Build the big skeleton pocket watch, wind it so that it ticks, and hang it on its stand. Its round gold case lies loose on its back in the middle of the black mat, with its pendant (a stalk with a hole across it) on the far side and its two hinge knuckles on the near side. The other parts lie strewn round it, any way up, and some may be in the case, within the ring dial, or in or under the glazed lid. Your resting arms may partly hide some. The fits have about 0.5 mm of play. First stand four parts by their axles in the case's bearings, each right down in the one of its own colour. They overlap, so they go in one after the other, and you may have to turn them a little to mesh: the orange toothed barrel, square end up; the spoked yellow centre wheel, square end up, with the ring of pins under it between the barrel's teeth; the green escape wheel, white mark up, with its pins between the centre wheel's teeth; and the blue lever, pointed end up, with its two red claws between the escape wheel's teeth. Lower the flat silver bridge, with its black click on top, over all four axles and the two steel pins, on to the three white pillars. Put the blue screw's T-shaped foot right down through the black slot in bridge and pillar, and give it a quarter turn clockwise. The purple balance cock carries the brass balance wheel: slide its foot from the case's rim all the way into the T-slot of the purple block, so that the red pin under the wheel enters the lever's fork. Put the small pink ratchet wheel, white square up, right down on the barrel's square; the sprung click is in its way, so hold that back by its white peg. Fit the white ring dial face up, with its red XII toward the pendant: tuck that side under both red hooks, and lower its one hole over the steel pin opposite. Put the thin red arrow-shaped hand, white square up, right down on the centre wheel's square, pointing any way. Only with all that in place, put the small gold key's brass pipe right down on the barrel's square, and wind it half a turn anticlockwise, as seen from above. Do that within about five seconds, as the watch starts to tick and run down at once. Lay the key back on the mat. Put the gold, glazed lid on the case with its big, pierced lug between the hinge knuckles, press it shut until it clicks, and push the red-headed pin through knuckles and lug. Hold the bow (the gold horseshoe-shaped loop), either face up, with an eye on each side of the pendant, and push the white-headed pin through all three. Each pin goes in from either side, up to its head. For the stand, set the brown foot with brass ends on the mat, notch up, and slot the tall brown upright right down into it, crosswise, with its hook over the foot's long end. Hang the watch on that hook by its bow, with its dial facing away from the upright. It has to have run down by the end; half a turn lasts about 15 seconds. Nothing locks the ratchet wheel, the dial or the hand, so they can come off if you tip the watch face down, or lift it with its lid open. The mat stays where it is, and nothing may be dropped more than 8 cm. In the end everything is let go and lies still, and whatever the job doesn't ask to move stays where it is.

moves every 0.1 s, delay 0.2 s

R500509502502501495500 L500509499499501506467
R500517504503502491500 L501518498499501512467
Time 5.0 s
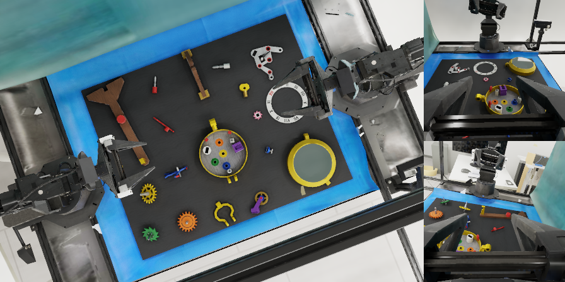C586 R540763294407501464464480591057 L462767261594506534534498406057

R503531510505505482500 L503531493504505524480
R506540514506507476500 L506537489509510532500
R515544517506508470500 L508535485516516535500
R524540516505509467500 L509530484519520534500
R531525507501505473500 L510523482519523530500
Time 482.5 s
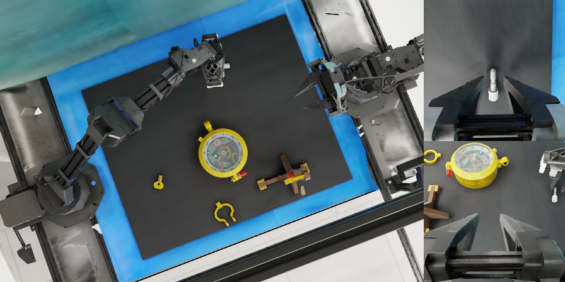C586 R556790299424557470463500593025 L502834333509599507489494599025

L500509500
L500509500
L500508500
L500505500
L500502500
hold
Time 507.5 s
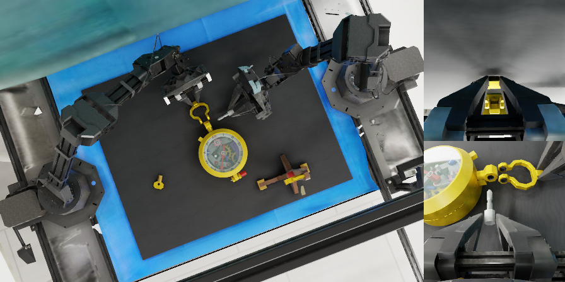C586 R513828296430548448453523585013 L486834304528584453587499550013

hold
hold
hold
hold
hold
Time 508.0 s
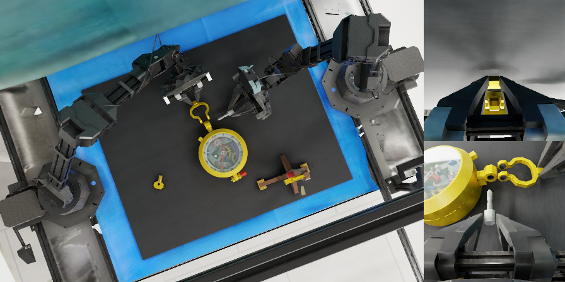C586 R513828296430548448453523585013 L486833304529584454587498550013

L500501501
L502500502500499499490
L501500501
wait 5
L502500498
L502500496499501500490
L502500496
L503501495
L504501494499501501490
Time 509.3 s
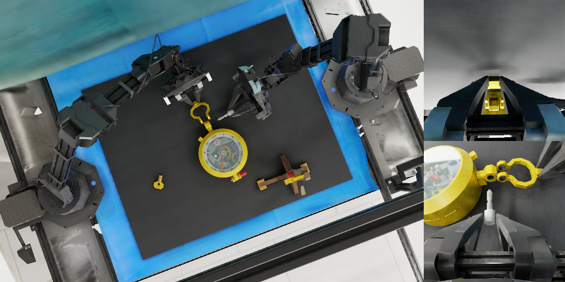C586 R513828296430548448453523585013 L486833304529584454586497550013

L505501492
L506501491
L506501492499501501490
L504501495
L503501495499500502490
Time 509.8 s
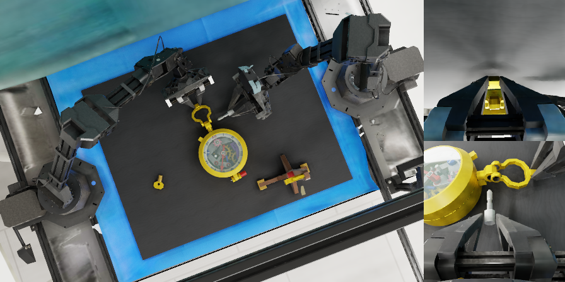C586 R513828296430548448453523585013 L488833302528584453588498548013

L502501496
L502502498
hold
hold
hold
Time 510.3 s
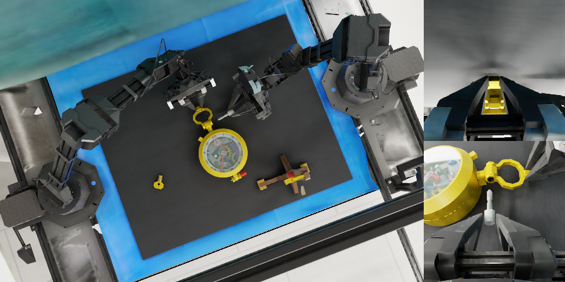C586 R513828296430548448453523585013 L489833300527583452588499548013

hold
hold
L500502500
L500502500
L500502500
L500502500
L500502500
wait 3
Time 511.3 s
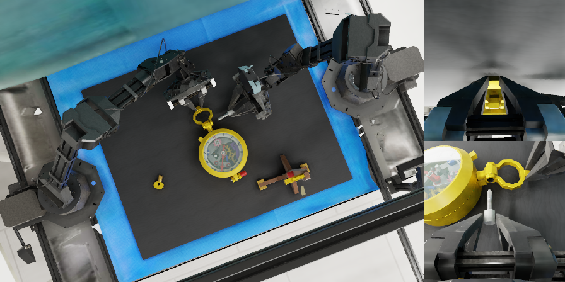C586 R513828296430548448453523585013 L489833300527584452588500548013

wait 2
R493498498 L501498502
R486497497500500502490 L503495504500501500490
R484497495 L500497502
R486500494 L498500499499500502490
R494504495499499499490 L497501498
R500506496 L498501499
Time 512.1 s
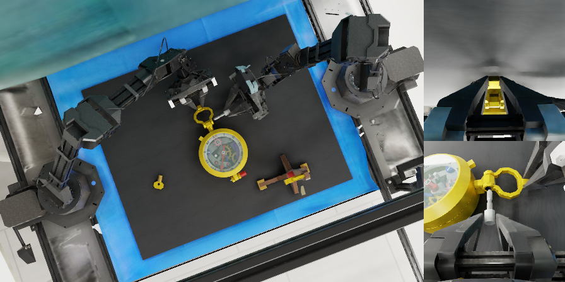C586 R509827295428547448453522585013 L489833301526584452588500548013

R501506498
R501504497
R501504498 L498501499
R501504498
R501504498
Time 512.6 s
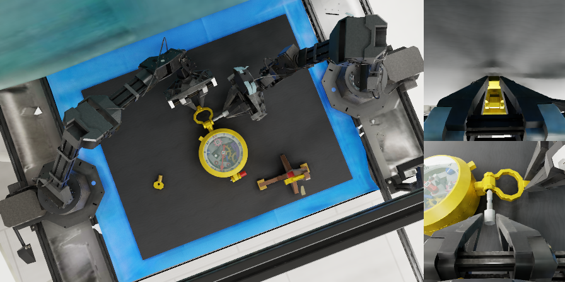C586 R509827295429547448453523585013 L489833301526584451588501548013

R501504498
R501503498
R500502498
hold
hold
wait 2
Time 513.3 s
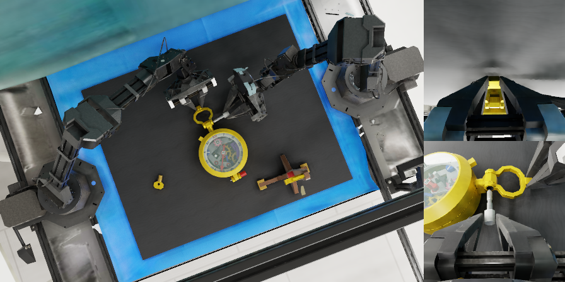C586 R510828294429548447453524585013 L489833300525584451588501548013

R498500500
R497500499500502501490
R494498498
R491496497500502502490
R491497498
R492498498501500500490
R492498498
R492498498
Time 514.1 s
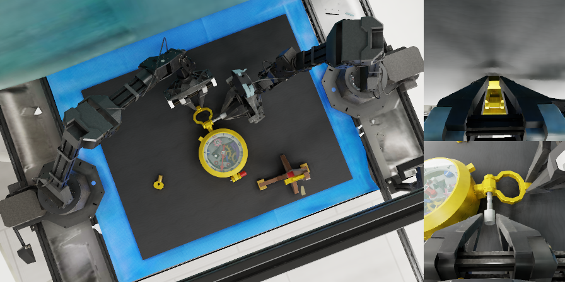C586 R507828293428547449454522586013 L489833300525584451588502548013

R496499498499500499490
R500501499
hold
L502499500
hold
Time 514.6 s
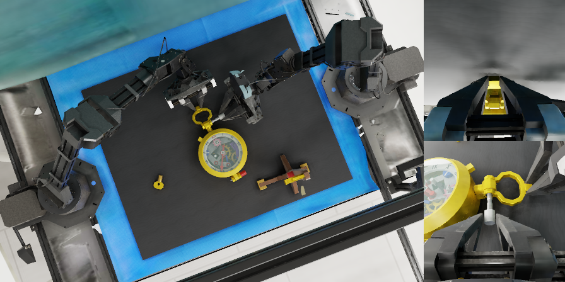C586 R506828293428547449454523586013 L488833300524584451588502547013

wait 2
L501498500
hold
R496498498 L500501499
R491496497 L499502497
R490497497 L499502498
R490496497
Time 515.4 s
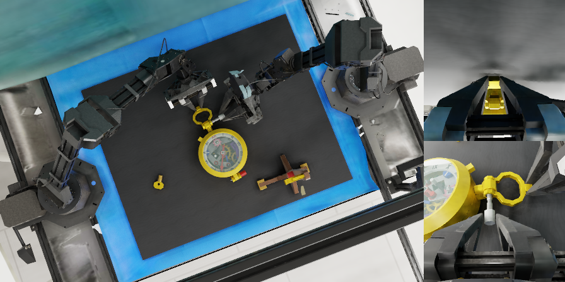C586 R506828292429548448454524586013 L489833300525583451588502548013

R491496499 L498501499
R491496498 L497501499500500501490
R491496498 L497502499
R491496499 L497501500
R490496498
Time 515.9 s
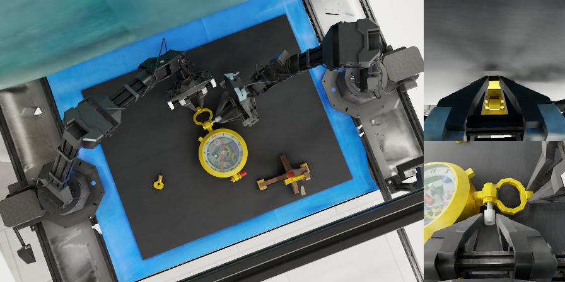C586 R503828291430549448453524585013 L489834300526583451587502549013

R491496498 L499501499501500500490
R491495499
R491496498 L500501500
R490496498500501502490 L502499503
R489495498 L503498504501499499490
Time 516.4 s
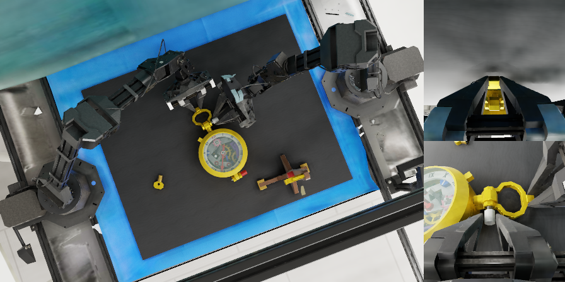C586 R501828289430549448453524585013 L488834299526583451587502549013

R494498499500500501490 L503498504
R498498499501500500490 L504499504
R498498500 L504498503
R498498499 L504498503
R498498499 L504498503
R498498499 L504498504
R498498499 L504499503
R498498499 L504498503
R498498499 L504498503
R498498499 L504498503
R498498499 L504498503
R498498499 L503498503
R498498499 L503498503
R498498499 L504498503
R498498499 L503498503
R498498499 L503498502
R500499500500499500490 L499500499500498499490
R501499502500498500490 L495502496499496500490
R501499501 L497500498500497500490
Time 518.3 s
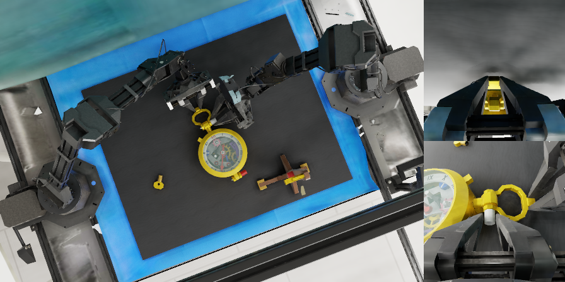C586 R500829289430549448454524585013 L488834300525584451588502548013

R499498501 L498498501500498499490
R499498502 L498499501
R499499501
R499498501
hold
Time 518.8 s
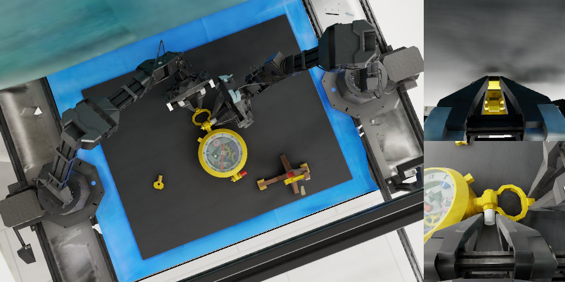C586 R500828289431549447452524584013 L488834299527583452586501550013

R499498501
R499499501
R499498501
R499498501
hold
R499498501
R499498501
R499498500
R499498501
R499498501
R499498500
hold
R499498501
hold
R500499501500501501514
R500499501500501501508
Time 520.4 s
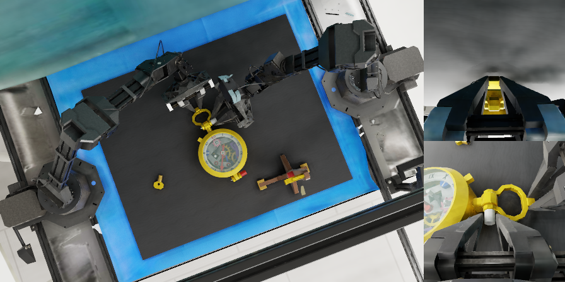C586 R500828289431549447452524584013 L488834299528583452586501551013

R500499500499500501505
hold
hold
hold
R501502501
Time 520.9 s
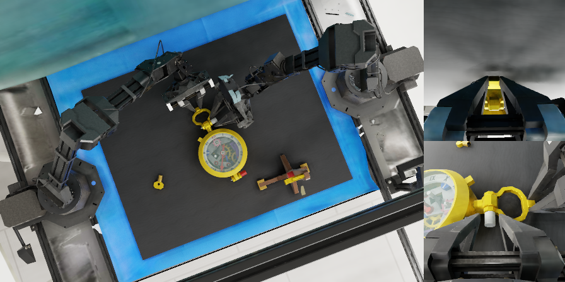C586 R500828289430548447452523584021 L488834299528583452586500551013

R508497506500497496500
R515493511500493493500
R517488514501493493500
R516488513501493494500
R511493507501495496500
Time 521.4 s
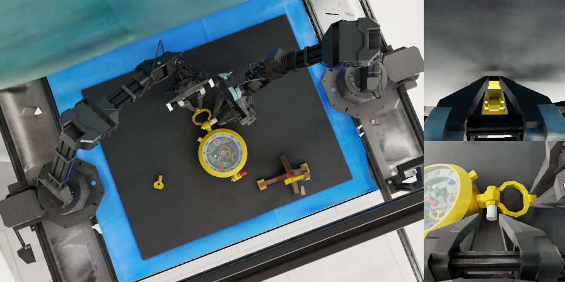C586 R503826292437552443449527581021 L488834299528583452586500551013

R505496502501497499500
R502498500
R500497500
R500497499
R500498500
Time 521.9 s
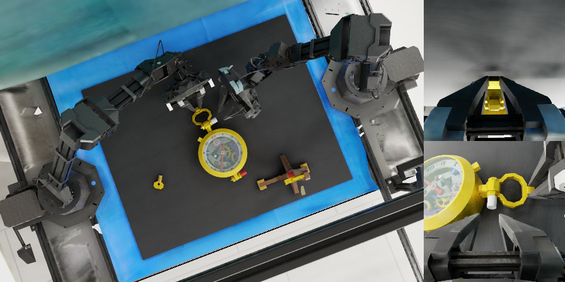C586 R506825293441555440446528579021 L488834300528583452586500551013

hold
hold
hold
R500488499498497503500
R500477500497494506500
R501458494494484514500
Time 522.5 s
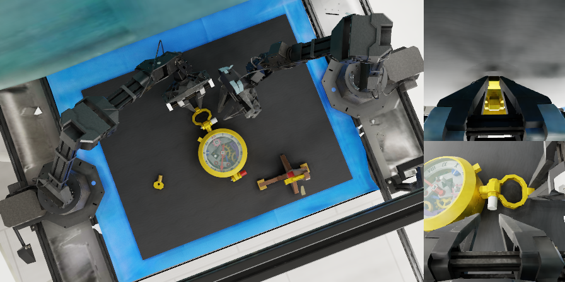C586 R506824293441554440445528579021 L488834299528583452586500551013

R502444489492476519500
R510437486491469522500
R519436486492465522500
R530438492492463521500 L498493500506500504490
R538441497493461519500 L496484499511500508490
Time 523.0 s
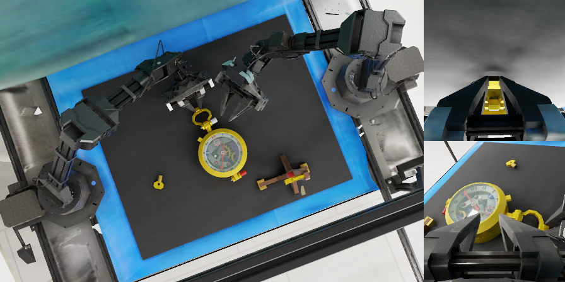C586 R510804289454534418419521554021 L488834299528583452586500551013

R545446507494462516500 L497475500516500510490
R549450513496463513500 L498471501518501510490
R545459516497470510500 L502467503520501510490
R539466516498475507500 L504464505522500509490
R528476512499484504500 L505463505522501509490
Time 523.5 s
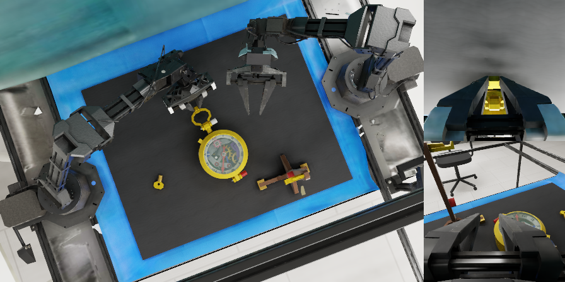C586 R531778290506518402400502495021 L487824299515595471586502551013

R520483508500491502500 L505463505522501509490
R510491505500496501500 L504464503521500509490
R503497503 L504464502522500509490
L505464500522501510490
R498500500 L506465499522501510490
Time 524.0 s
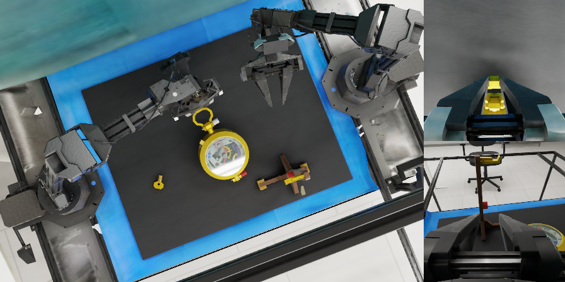C586 R540771293520518404402500479021 L489812298501600497586501552013

R498500500 L506466498522500510490
R498500500 L506466498522500510490
R498501500 L507466497523500510490
R498500500 L507466495523500510490
L508469493523500511490
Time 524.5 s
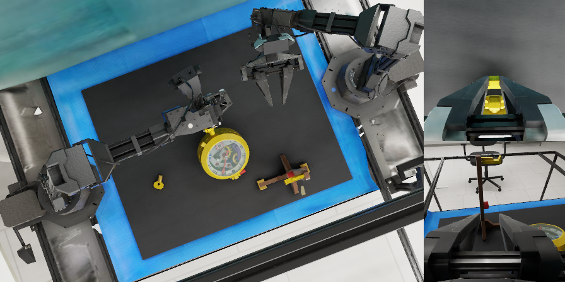C586 R540771293521518404402500479021 L491797294482594529586500551013

L509472493522500512490
R498501501 L510476491522500512490
L510477490522499512490
L511478489521499511490
L511478489520499511490
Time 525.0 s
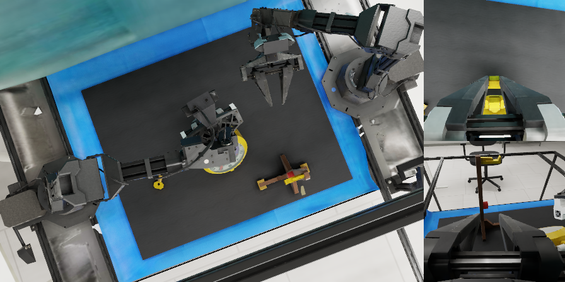C586 R540771293520518404402499479021 L494785288470580553586499551013

L512477487520499510490
L512478486519499510490
L513479484518500509490
L514481482516500508490
L514482481513501506490
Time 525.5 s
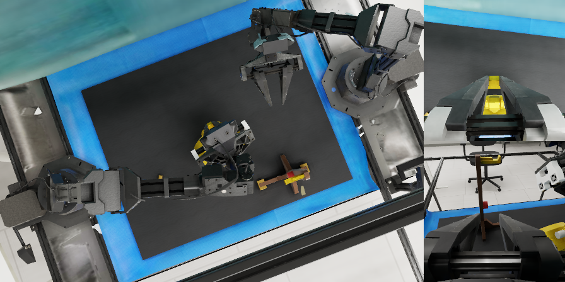C586 R540771293520518404402500479021 L499775280458557571586499551013

L514483481511501504490
L513481482508512504490
L512480482506522504490
L514480478505530502490
L515475476504533499490
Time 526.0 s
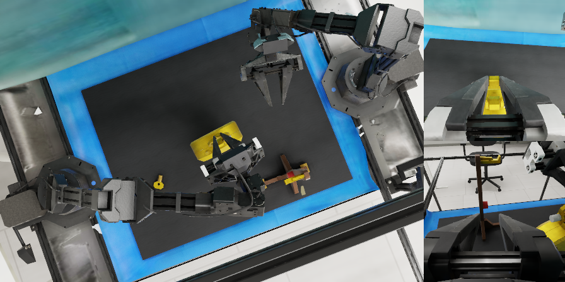C586 R540771293520518404402499479021 L504771273460546579590502544013

L516476477504534498490
L516479480504534498490
L517482481504534497490
L518483480503535498490
L520483479504535498490
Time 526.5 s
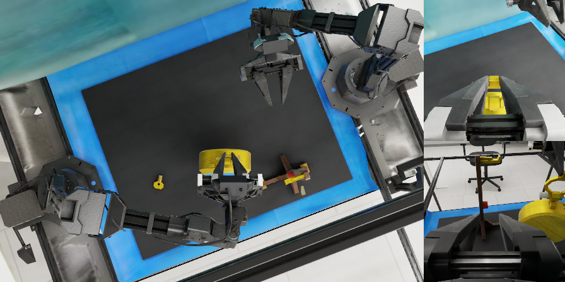C586 R540771294520518404402499479021 L511767262503547588600502496013

L521484477504535497490
L522486475504536497490
L522486475503536497490
L523487476504535498490
L525488476503535497490
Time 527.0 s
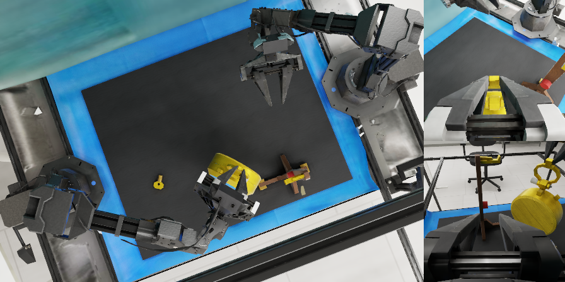C586 R540771294520518404402499479021 L519766252547548575585500447013

L529490478502535497490
L531490481502534497490
L532484489502525495490
L531479495501517494490
L522482499501509495490
